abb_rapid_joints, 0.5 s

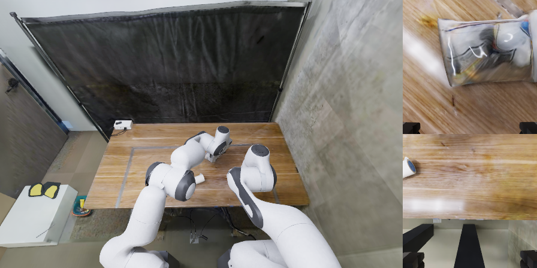R joints 0 -39 0 -159 0 120 44, 326 -248 319, 0 0 -100, 2 -100 0, 78. L joints -25 50 -12 -79 11 127 -38, 608 -160 117, 0 -1 -100, 68 -73 0, 78. Camera -52 6 1165, 64 -3 -77, -4 -100 2
T_ROB_R: MoveAbsJ [0.2,-39.3,0.0,-159.2,-0.3,120.0,44.4], vmax, fine, tool0;
T_ROB_R: g_MoveTo 78.0;
T_ROB_L: MoveAbsJ [-25.0,49.6,-12.1,-78.7,11.0,127.3,-37.6], vmax, fine, tool0;
T_ROB_L: g_MoveTo 78.0;

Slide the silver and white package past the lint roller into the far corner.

T_ROB_L: MoveAbsJ [-27.9,58.1,-10.9,-64.7,10.6,121.7,-39.4], vmax, fine, tool0;
